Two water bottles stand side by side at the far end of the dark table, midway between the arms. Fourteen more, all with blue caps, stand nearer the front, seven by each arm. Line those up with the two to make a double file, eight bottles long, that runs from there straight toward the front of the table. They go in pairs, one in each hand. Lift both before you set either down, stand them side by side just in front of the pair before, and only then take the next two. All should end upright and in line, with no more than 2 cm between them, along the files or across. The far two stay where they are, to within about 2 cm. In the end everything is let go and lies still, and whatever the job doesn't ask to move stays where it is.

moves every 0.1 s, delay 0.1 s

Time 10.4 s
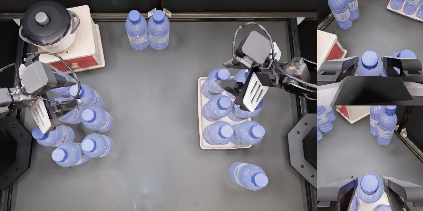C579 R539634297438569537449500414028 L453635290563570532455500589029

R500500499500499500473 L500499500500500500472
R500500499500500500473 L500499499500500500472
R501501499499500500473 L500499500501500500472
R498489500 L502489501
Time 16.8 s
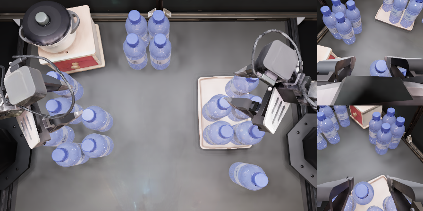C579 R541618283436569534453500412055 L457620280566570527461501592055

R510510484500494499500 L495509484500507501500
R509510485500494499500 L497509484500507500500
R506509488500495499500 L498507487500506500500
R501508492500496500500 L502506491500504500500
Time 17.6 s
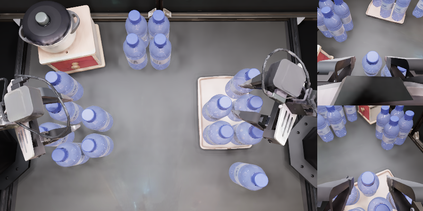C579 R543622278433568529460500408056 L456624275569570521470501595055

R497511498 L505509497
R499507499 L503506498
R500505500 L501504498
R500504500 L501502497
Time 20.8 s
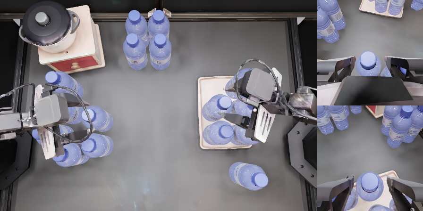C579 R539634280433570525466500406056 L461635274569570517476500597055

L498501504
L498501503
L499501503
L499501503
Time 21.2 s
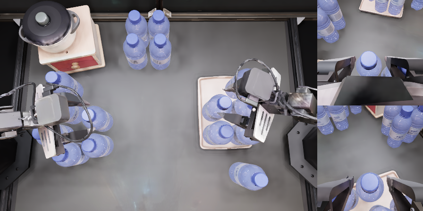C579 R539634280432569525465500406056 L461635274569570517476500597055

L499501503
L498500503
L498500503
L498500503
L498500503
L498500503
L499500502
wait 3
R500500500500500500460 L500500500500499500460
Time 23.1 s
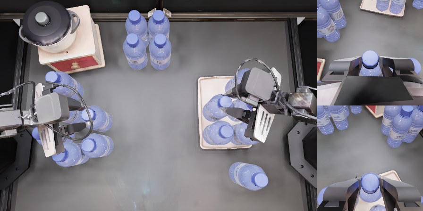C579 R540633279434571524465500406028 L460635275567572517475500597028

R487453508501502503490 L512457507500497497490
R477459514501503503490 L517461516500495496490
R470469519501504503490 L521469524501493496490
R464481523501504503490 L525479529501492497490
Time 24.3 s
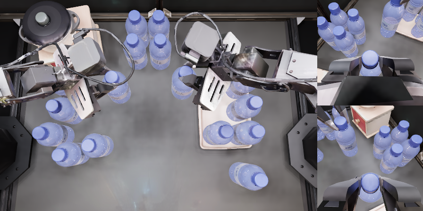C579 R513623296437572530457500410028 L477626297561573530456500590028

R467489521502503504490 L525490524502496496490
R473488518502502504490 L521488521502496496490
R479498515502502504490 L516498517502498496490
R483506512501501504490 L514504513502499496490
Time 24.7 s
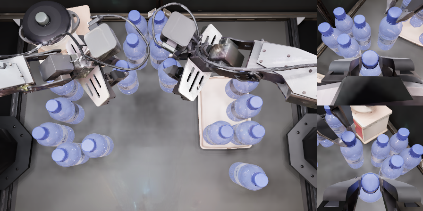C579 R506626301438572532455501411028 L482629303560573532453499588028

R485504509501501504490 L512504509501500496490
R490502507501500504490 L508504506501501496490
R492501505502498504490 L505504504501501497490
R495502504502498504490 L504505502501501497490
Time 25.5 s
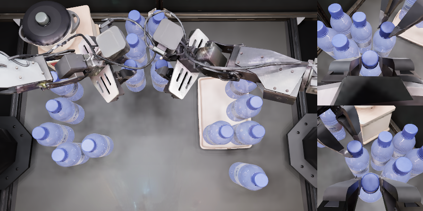C579 R502634304436570531457501410028 L486635305563571532455500589028

R500504502 L501504501
R501507502 L500506500500501500490
R501509501500499500490 L499508500
R502508500 L498509500
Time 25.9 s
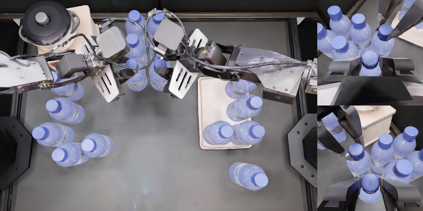C579 R501634304433568531458500409028 L487635305565569532456500590028

R503508500 L497508500
R503507500 L497507499
R503507500 L497508499
R503506500 L497508499
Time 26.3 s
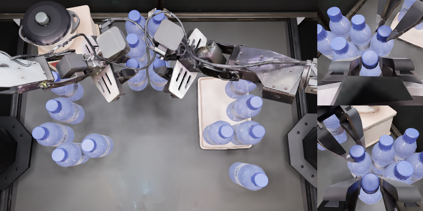C579 R500634304433567531459500409028 L487635306565569532456500590028

R504507500 L497508499
R504508500 L497507499
R504507500 L497507499
R504503500499500498529 L497503499499500501529
R504499500499500498529 L497499499499500501529
R506491498499501498524 L494491498499499502523
R506477499500501500505 L494479498500499500505
R509461495 L492463494
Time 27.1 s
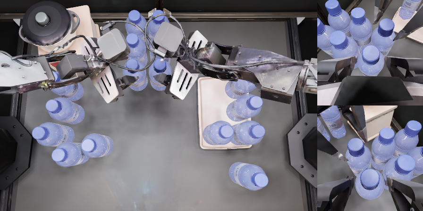C579 R503636303437571530458501409055 L484637305562572531455500590055

R512449492501501503500 L491452491501499497500
R518452485501501503500 L488454482501501497500
R522459478501499503500 L486462475501503497500
R516474481501498503500 L492474479501503497500
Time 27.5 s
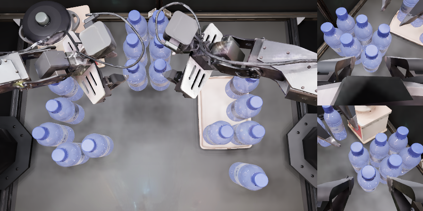C579 R509623300436571531457500410055 L479624301563571531455500589055

R518485478501498502500 L489486476500503498500
R524491474501498501500 L484493470500504499500
R527491469501497501500 L482493465500505499500
R528492468501496501500 L481494463500507500500
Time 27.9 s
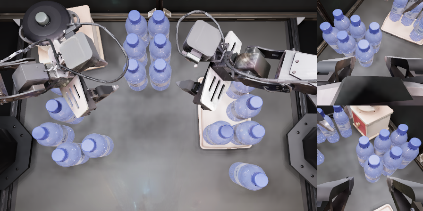C579 R517621292435570530459500409055 L474621292565571529459500591055

R530494469500496501500 L480496463500507500500
R530494469500496501500 L479496463501507499500
R520495479 L486497475501505499500
R520496478500497501500 L486498475500506500500
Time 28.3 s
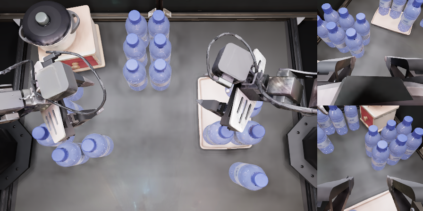C579 R526619282433569527462500407055 L467620281567570524466500594055

R524498475500496500500 L483499471500507500500
R529497469500495500500 L480498463500509500500
R519498479500496500500 L487498474500506500500
R520499479500495500500 L487500476500507500500
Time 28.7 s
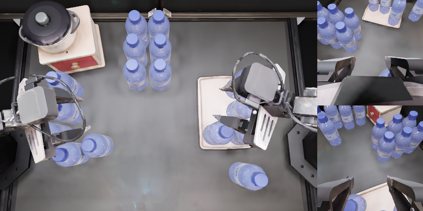C579 R534618274432569524467500406055 L462620271569570519474500596055

R523500477500495500500 L485501475500508500500
R524500474500494500500 L485501470500509500500
R516500481501495500500 L490500478500507501500
R511505485501495499500 L494505482500507501500
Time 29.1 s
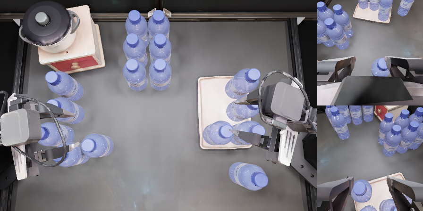C579 R542618267430569520472500404055 L457620263570570513482500598055

R509509486500494499500 L496508484500507500500
R508510486500493499500 L498509483500508500500
R505507489500495500500 L499506486500507500500
R500507493500496500500 L501506491500505500500
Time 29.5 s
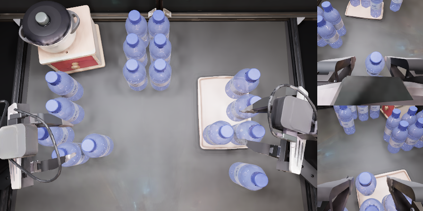C579 R545620263429569516477500403056 L456623259571570508489500599055

R497508495 L503507494500504500500
R496509497 L504508495500503500500
R496510497500498499500 L505509495
R496510497 L505510496500502501500
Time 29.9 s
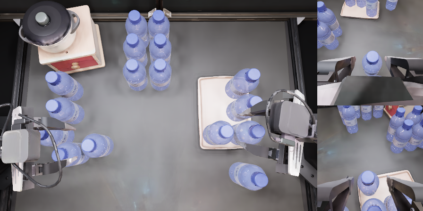C579 R544623262429569515480500402056 L457625258572569506492500600055

R496509498 L504508496
R497507498 L503506497
R498504499 L502503497
R499502499 L501503497
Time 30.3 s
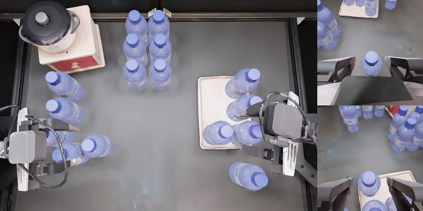C579 R543624262429569514480500402056 L458626257572570505492501600055

R500502499 L500502497
R499502499 L501502498
R500502499 L500502498
R500502499 L501501498
L500503497
L501501497
R500502499 L500501498
L500501498
L500501498
L501501497
L501501497
L500501498
L500501498
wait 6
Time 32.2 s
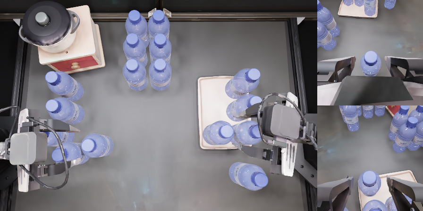C579 R543625262429569514481500402056 L458626257571570505493500600055

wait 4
R496506500500498500500 L504506500500501500500
R494512500 L506512501500502500500
R494515502499499500500 L507514501
R495513504 L506513502
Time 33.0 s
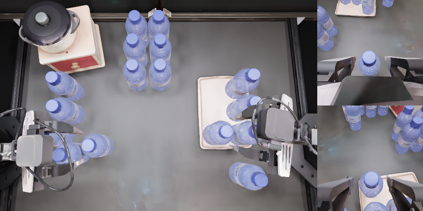C579 R541628261429569512485501401056 L459630256571570503496500600055

R497508504 L503509503
R498506503500500500500 L502507503500501500500
R498507503 L503506503
R497508504 L503508503
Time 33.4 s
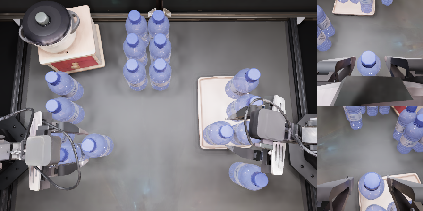C579 R540631261429569511486501401056 L461632256571570502497500600055

R497508504 L503508503
R497507504499501500500 L503508503
R499505503 L502505503
R500502503 L501502503
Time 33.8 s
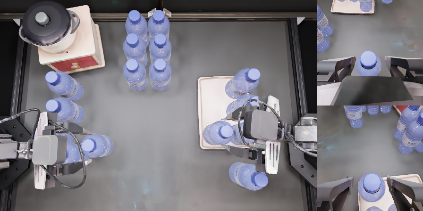C579 R538633261429569510486501401056 L462635256571570502498500600055

R501500503 L500501503
R501501503 L499501503
R501500504 L499501503
R501500504 L500499503
R501500503 L500500502
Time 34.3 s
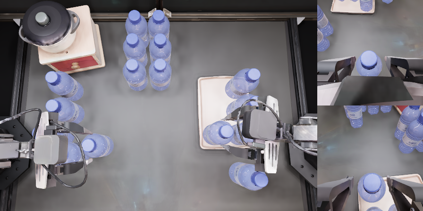C579 R538633261429569510486500401056 L462635256571571502497500600055

R501500503 L500499502
R501500503 L500499502
R501500503 L500499502
R501500503 L500499502
R501500503
R501500503
R501500503 L500499502
R500500503
R500500502
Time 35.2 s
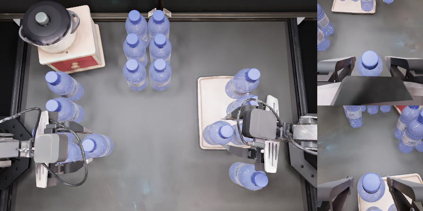C579 R539634262429569510486500401056 L462635257571571502496501600055

hold
hold
hold
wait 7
R500499500500500501460 L500500500500501500460
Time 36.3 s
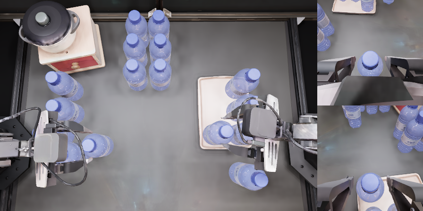C579 R539634262429569511485500401056 L462635257571570502496500600055

R501500500500500500460 L500501500500501500460
R500499500500500500460 L500500500500500500460
R500499500500500500473 L500501500500500500472
R500500500500500500473 L500500500500500500472
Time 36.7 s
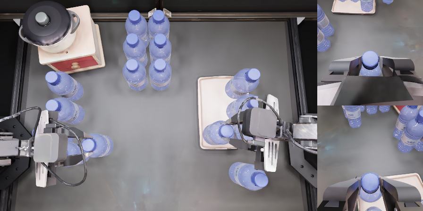C579 R539634262429569511485500401028 L462635257571570502497500600028

R500500500500500500473 L500500499500500500472
R498488501 L502490500
R495477501 L504480501
R491463503500501501490 L507468504500498499490
R486453506501502503490 L511458507500496497490
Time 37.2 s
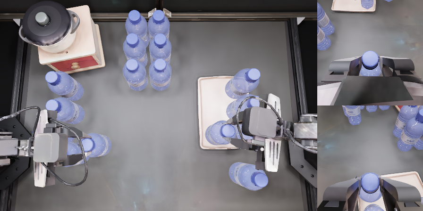C579 R539630262431572511485500401028 L461633257569573502497500600028

R478459513501504504490 L516461516500493497490
R471469519501506503490 L520469523500491497490
R464480524501507503490 L524480529500489497490
R461486524501506503490 L526486531500489497490
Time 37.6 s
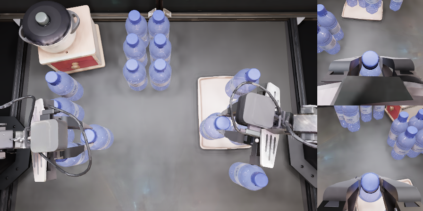C579 R531622268432572515478500402028 L466625264569572509487500599028

R459487525501505503490 L527488531500490497490
R471487517501503504490 L520487521500493497490
R471486517501503504490 L521487521500494496490
R466486518501503504490 L525487524501494496490
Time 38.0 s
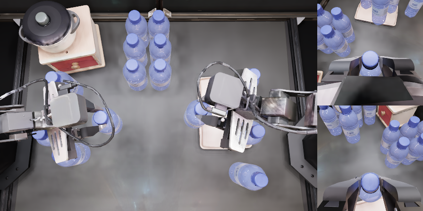C579 R521623275433572519473501404028 L472625273567573516478500597028

R460486522501504504490 L528487530501492496490
R471486517501503504490 L521487522500494496490
R471487517501503504490 L521489520500494496490
R467488519501503504490 L524491523501494496490
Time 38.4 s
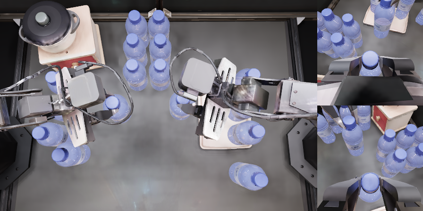C579 R512623281434572522469501405028 L478626281565573521470500595028

R470488517501503505490 L521491520501495496490
R476499514501502505490 L518500516501497496490
R481506510501501505490 L515507512501499496490
R485504506501500504490 L512505509501499496490
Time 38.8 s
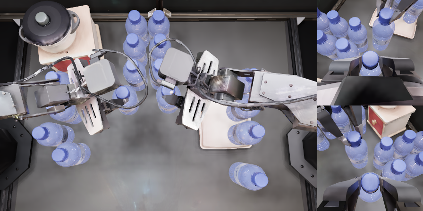C579 R504628286435572524466500406028 L483629287565572524465500594028

R490503504501499504490 L508506505501500497490
R494505502502498503490 L504508501
R496505501501498503490 L503507500500502498490
R497504499501498503490 L502505500
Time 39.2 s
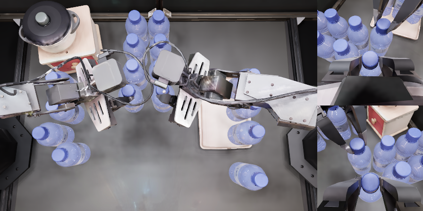C579 R502633287434571523467500406028 L485634288565572524466500594028

R497500500501498503490 L503502501
R496498500501498503490 L502501500
R498501500 L501503500500501498490
R499503500 L501505500
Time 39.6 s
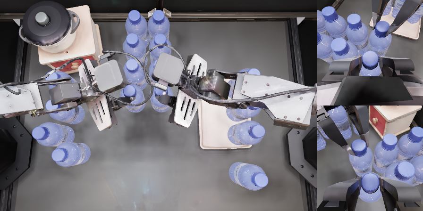C579 R501634287432570523468500405028 L486635289567570523467500595028

R500506499500499501490 L500508500
R501508499 L499509500500501501490
R502508499 L498509499
R502507498 L497508499
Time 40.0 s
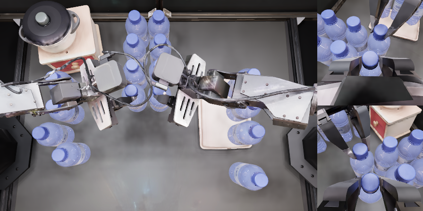C579 R500634288430567523469500405028 L486635289569569523469500595028

R503506499 L497508498
R503506498 L497508498
R503506499 L497508498
R503506498 L497508498
R503506498 L497508498
R503507498500498497490 L497508498
R503503498500498497529 L497504498499500502529
R504500498500499497529 L496500498499500502529
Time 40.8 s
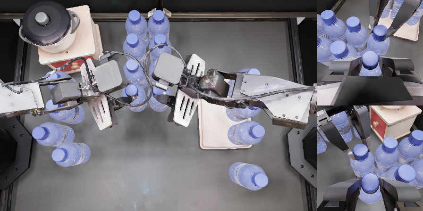C579 R500635288430568522470500405032 L486636289569569523469500595032

R506490497500500498524 L495491497499499502523
R506476497500500501505 L495481498499499500505
R510460496501501502500 L492467497
R514450496501501503500 L490457495
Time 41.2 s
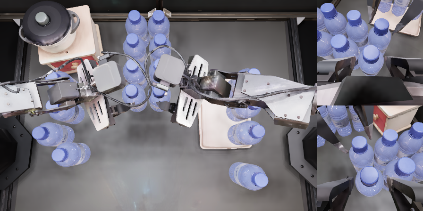C579 R504634287434572522468500405055 L483634288565572522468500595055

R522453498501502503500 L483458494501499498500
R529461500501503503500 L477464493501498498500
R523474500501502503500 L484475494
R528485501501503502500 L481485492500499499500
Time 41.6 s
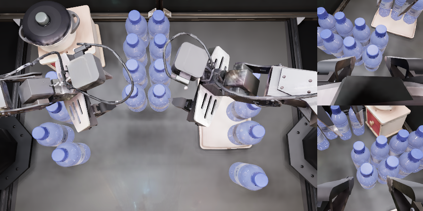C579 R512622287433570524466500406055 L476622288566571524466500594055

R535491502501505501500 L474495491
R538491503501505501500 L471495489499499500500
R540493504501506501500 L468496489499498500500
R541494504501507501500 L465498490499498500500
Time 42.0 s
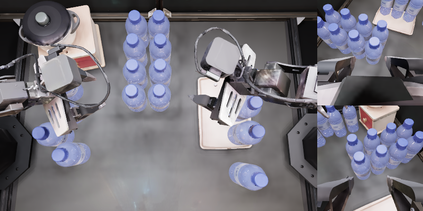C579 R524620288434570529460500409055 L466621285565571525464500593055

R543495504501507500500 L463498489500498501500
R529496502500504500500 L475501492
R529496503500505500500 L475500492500498501500
R534497503500506500500 L471501490499498501500
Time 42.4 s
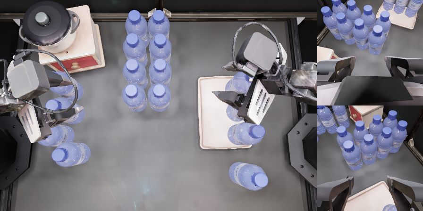C579 R536619289437570534453500412055 L456620283564572527461500592055

R541496504501508500500 L465500489499498501500
R529498503501506500500 L476501492
R529499502501506500500 L476502493500498501500
R533500503500507500500 L473502492500497501500
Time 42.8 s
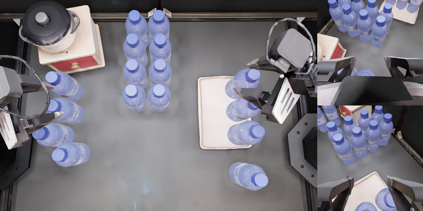C579 R548618289439569539446500416055 L445619281563572529458500591055

R535499504500508500500 L472502492
R524500503500506499500 L481502494
R518505503500504499500 L486507496499499501500
R515509504 L488511497
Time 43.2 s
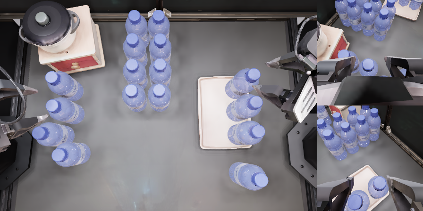C579 R557618290442569544439499421055 L438620279563572531456500590055

R515509506500503500500 L489512498
R510506505 L492509499
R504507504 L497509500
R500508503 L500509500
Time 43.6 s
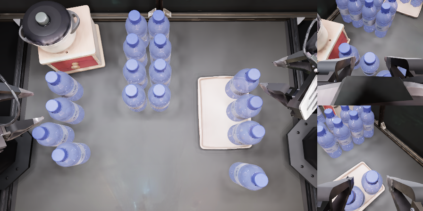C579 R561621292444569546437499423055 L435623279563572531456501590055

R498508503 L502509501
R497509503 L502509502
R497510503 L502510502
R497508503 L502510502
